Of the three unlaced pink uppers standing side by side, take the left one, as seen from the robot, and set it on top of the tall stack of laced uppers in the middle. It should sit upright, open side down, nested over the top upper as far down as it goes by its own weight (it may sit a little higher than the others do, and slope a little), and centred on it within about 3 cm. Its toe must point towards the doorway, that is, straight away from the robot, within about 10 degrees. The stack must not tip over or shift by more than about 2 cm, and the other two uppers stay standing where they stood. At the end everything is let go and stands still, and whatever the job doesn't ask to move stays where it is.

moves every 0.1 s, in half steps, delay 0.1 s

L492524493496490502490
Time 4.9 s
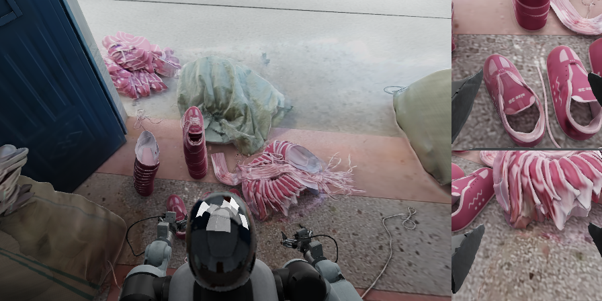C556 R579826361472556578594498535092e613735227 L442831378508560580599500490093e427774230

L485550487494482506490
L489566481490476505478e526508504
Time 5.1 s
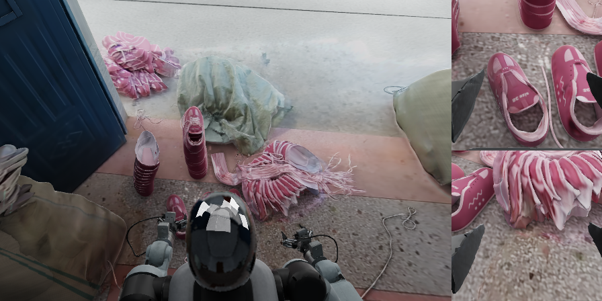C556 R579826361472556578594498535092e613735227 L440833378504560580600501495088e429775230

L488566479487470507482e523512512
L491560483487470507473
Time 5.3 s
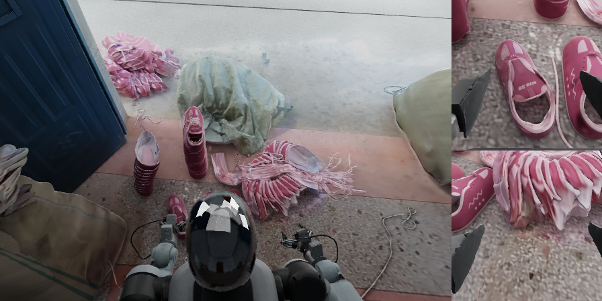C556 R579826361472556578594498535092e613735227 L437841375491564576600505508072e433776231

L493558483487470507481
L489556483489468507474e542520527
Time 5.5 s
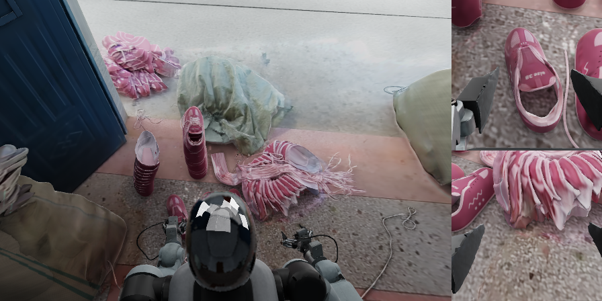C556 R579826361472556578594498535092e613735227 L437845374483566573598507516062e437778232

L491558483487470507482e530518532
Re500500500 L499538490492484505480e506512525
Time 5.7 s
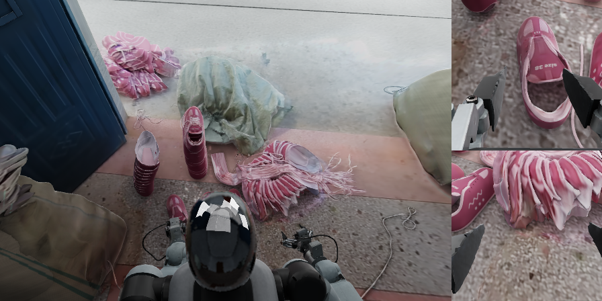C556 R579826361472556578594498535092e613735227 L435850372473568568596511527048e441780235

L501534492494486504488
Re500500500 L494522494496490502493e491506515
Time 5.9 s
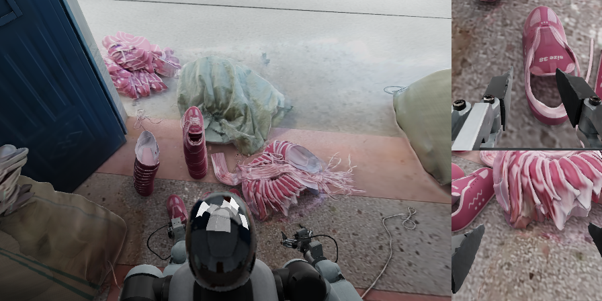C556 R579826361472556578594498535092e613735227 L435853371468569564594513532037e443781237

L499528492496490502500e490508521
Re500500500 L492516495498494504500e481506517
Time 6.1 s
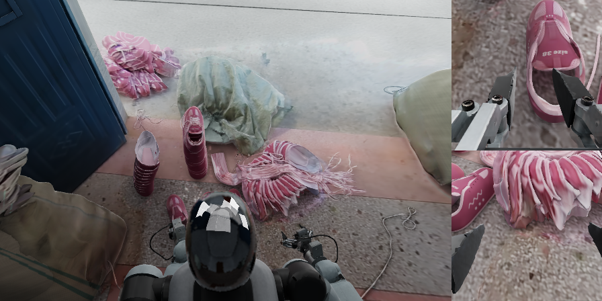C556 R579826361472556578594498535092e613735227 L435856371465570562592514536033e442782239

L500524494496492502500
L494516496496492502500
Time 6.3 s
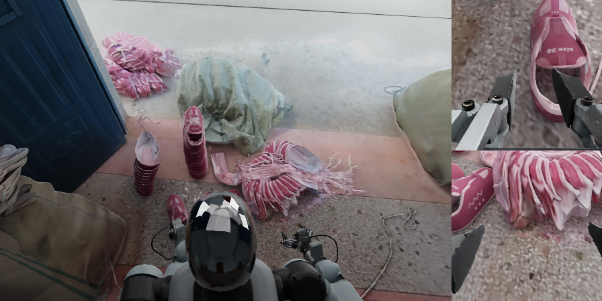C556 R579826361472556578594498535092e613735227 L434858370462570560591516539032e442782241

L498520494496492502500e478506520
L494520494498494502500e462506523
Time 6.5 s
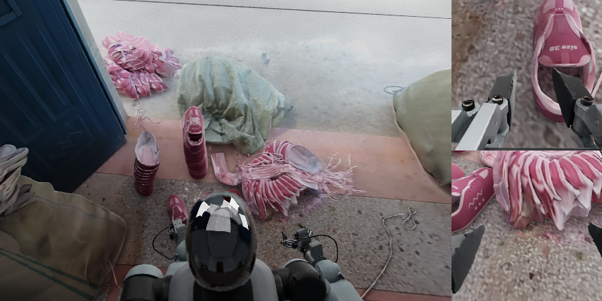C556 R579826361472556578594498535092e613735227 L434859370460571558590516541032e441783242

L496520498498496504500
L496518494496496502500
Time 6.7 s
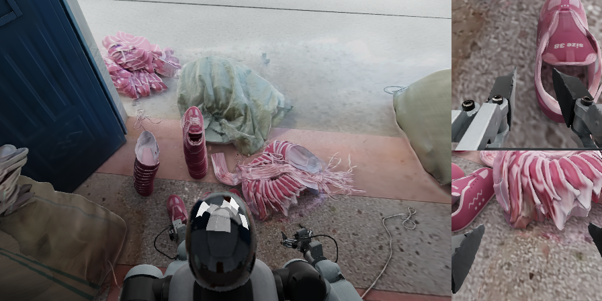C556 R579826361472556578594498535092e613735227 L433861369458571557589517543032e438783244

L498516496498496502500e474504520
L496516494498494502500e462502525
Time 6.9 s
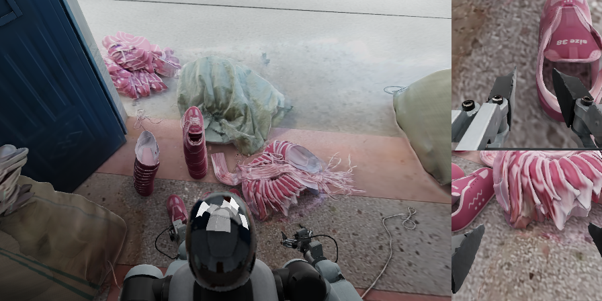C556 R579826361472556578594498535092e613735227 L433863369457571555587518545032e437784246

L496516496
L500512498
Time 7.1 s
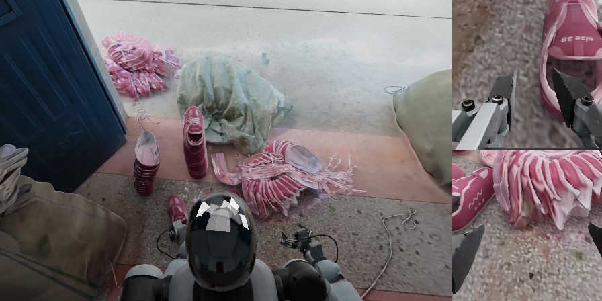C556 R579826361472556578594498535092e613735227 L433864368455571554587519546032e434784248

L498508498
hold
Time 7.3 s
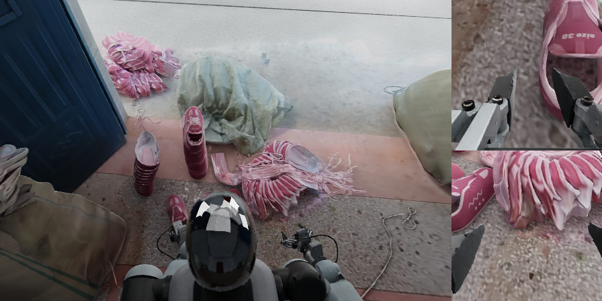C556 R579826361472556578594498535092e613735227 L432864368455571554587519546032e434784248

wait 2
L501524508
L501548516498498500500
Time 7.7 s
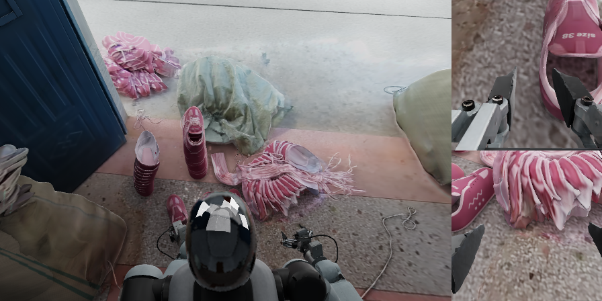C556 R579826361472556578594498535092e613735227 L432866369456571555587519546032e434785250

L494562520
L490564521e478508554
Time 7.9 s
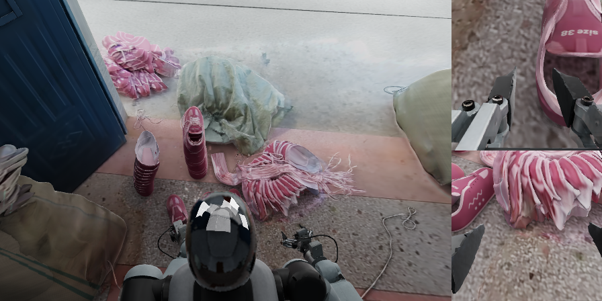C556 R579826361472556578594498535092e613735227 L432870371455571554586519547032e434785252

L482552519498500502494e464504551
L476538520498502504494
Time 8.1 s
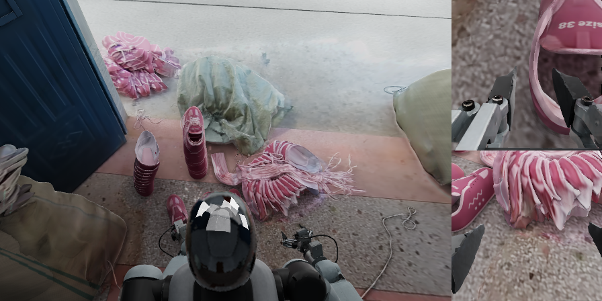C556 R579826361472556578594498535092e613735227 L431876373455572554586519547032e433786257

L485524515498500500493
L489516507498500500495
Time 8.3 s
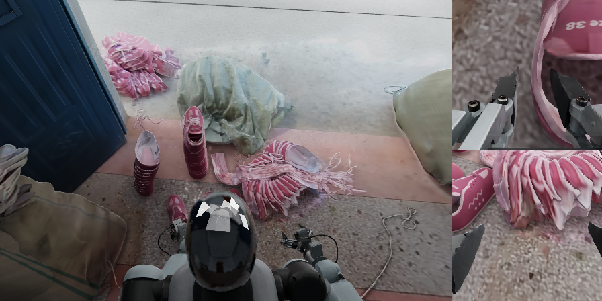C556 R579826361472556578594498535092e613735227 L430879375455572553586520546028e431786261

L494506504500500500473e485498513
L496502500500500500475e485498511
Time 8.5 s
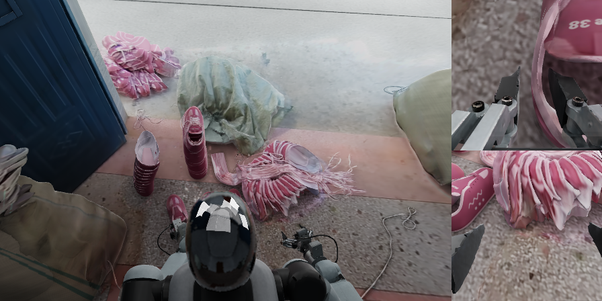C556 R579826361472556578594498535092e613735227 L429880376455572553586519546021e430787262

L498500500500500502483
hold
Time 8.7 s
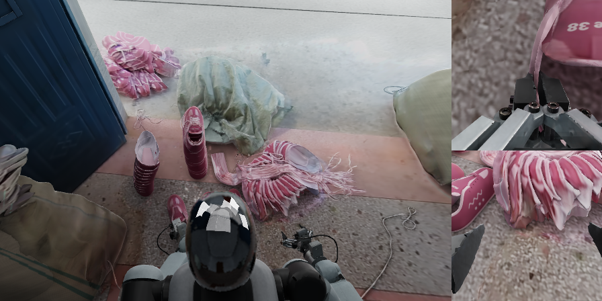C556 R579826361472556578594498535092e613735227 L428881376455572553586520546004e429786263

hold
hold
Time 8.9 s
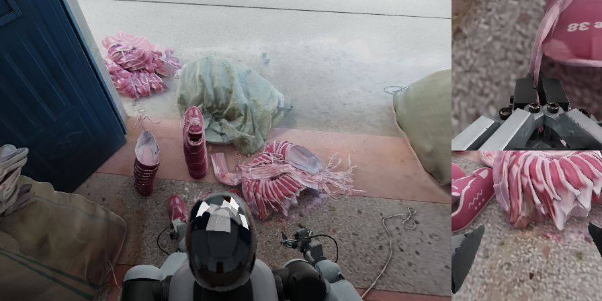C556 R579826361472556578594498535092e613735227 L428881376455572553586520546004e429786263

L502482500
L502466500
L502434504
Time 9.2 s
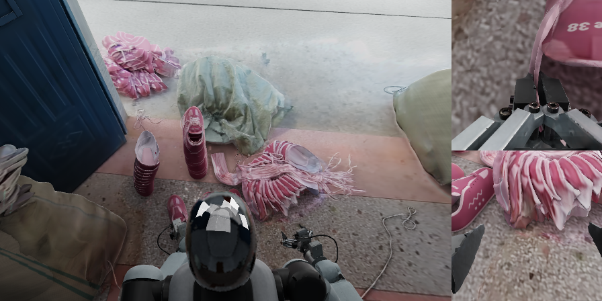C556 R579826361472556578594498535092e613735227 L429879375455572553586520546004e428786262

L498414506e465488485
L499396510506506498496e451484480
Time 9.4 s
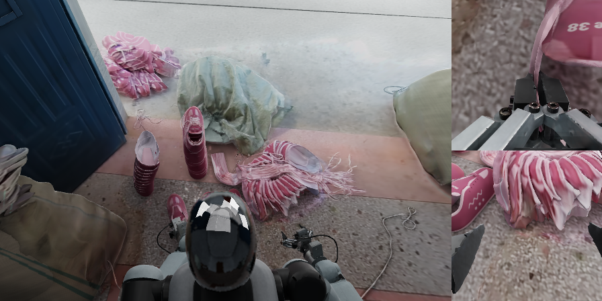C556 R579826361472556578594498535092e613735227 L428871375454572552586521547004e425785260

L503390510510512501496
L505390508512514501496
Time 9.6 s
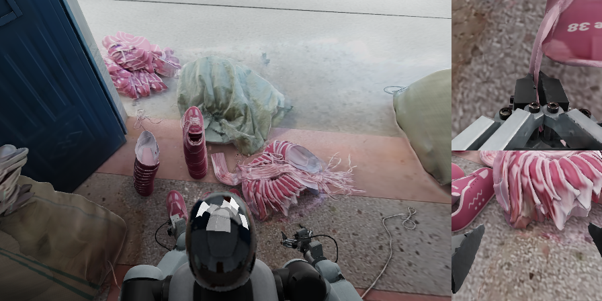C556 R579826361472556578594498535092e613735227 L428863376456571555587520544004e422784258

L505390510512518501496
L503402512512516501496
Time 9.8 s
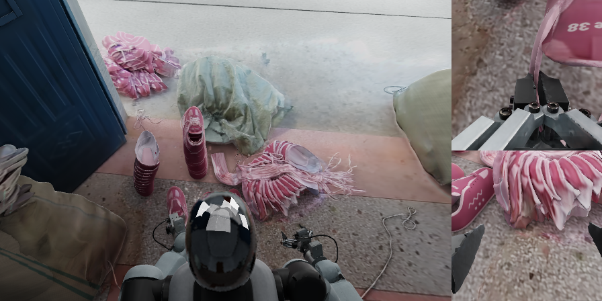C556 R579826361472556578594498535092e613735227 L428853376459569559590519540004e417782255

L503418512510514501496
L504456506506508500496
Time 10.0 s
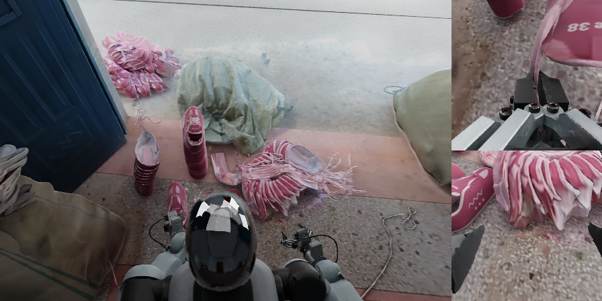C556 R579826361472556578594498535092e613735227 L428844377462567564592518536004e413779253

L500482504
hold
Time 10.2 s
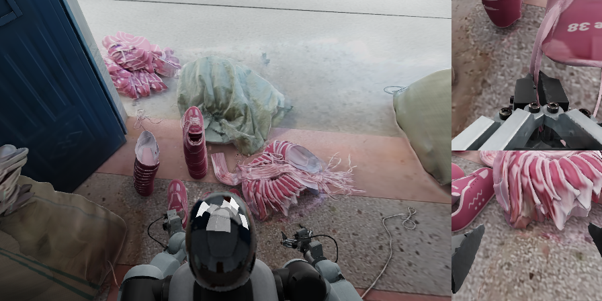C556 R579826361472556578594498535092e613735227 L429841378463566566592518534004e411778253

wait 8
L500470504502504500496
L501440508504508502496
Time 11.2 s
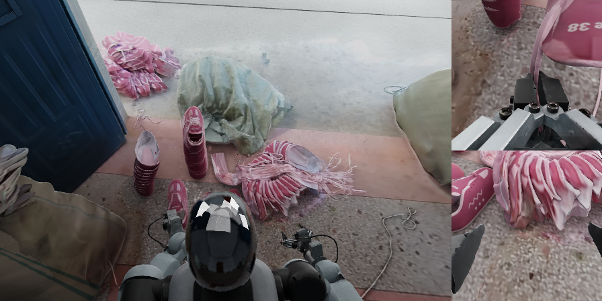C556 R579826361472556578594498535092e613735227 L429840378463566566593518533004e410778252

L503408518510516503496
L506394523512520501496
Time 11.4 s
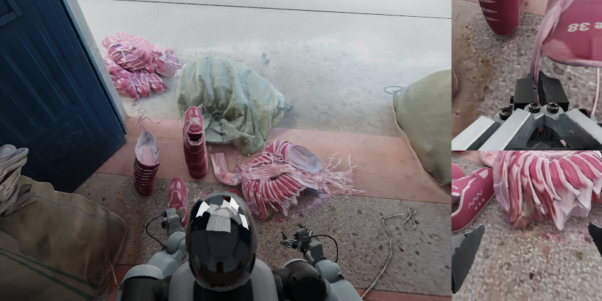C556 R579826361472556578594498535092e613735227 L429831379467563570594518528004e406775252

L506388527514524503496e421452512
L510386529516526503496e412442519
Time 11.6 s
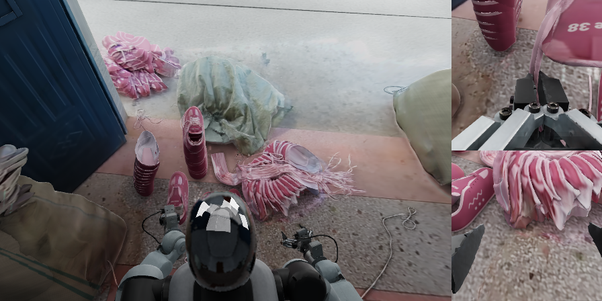C556 R579826361472556578594498535092e613735227 L429823381470561574596518523004e401772252

L510386529516528503496
L512386529516526503496
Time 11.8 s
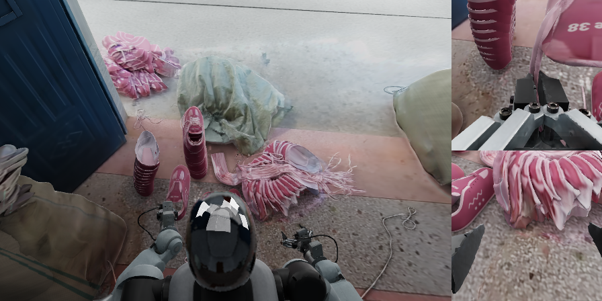C556 R579826361472556578594498535092e613735227 L430809385479555581598518512004e390765254

L505386533516524503496
L509390533514522503496e436436529
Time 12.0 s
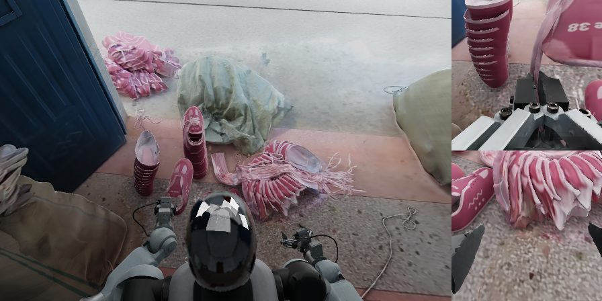C556 R579826361472556578594498535092e613735227 L431801387484552584598519507004e385760255

L507390541510514503496e454456547
L512394547506510500496
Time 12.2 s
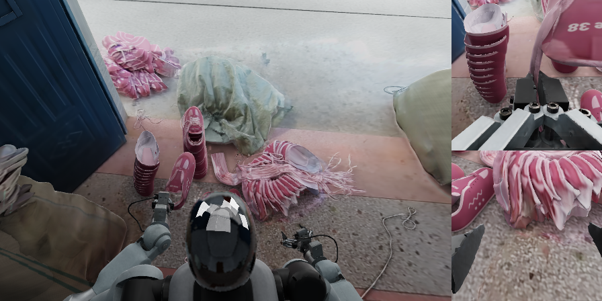C556 R579826361472556578594498535092e613735227 L432788391491548587598520499004e379754260

L514396557504502500496
L515402565502496500496
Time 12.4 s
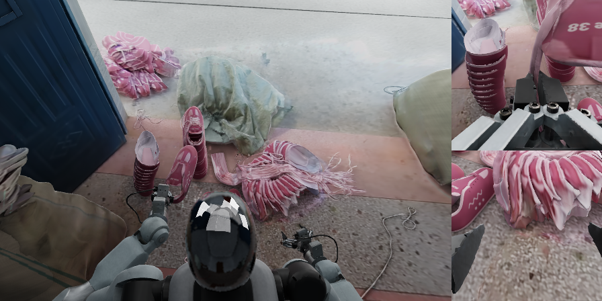C556 R579826361472556578594498535092e613735227 L432779397491548587598521498004e379756267

L522412576500490498496e500496650
L522422584498486502496e494464676
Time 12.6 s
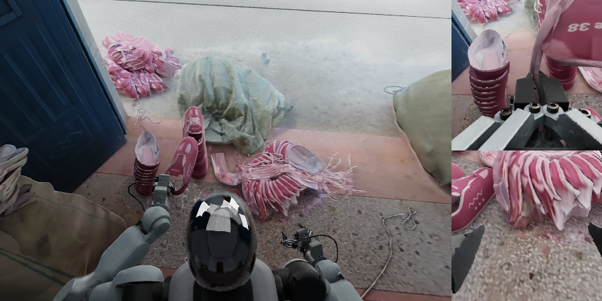C556 R579826361472556578594498535092e613735227 L435772402490548587598519500004e380757276

L516444581498486504496
L518462576498488502497
